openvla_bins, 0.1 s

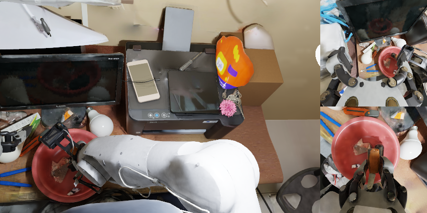R -249 146 924, -49 9 87, 59 -70 40, 29. L -379 41 740, -4 -48 88, 98 14 12, 121. Camera 1037, 16 -44 -88

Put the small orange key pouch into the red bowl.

124 131 129 127 127 127 0 128 128 128 128 128 128 255
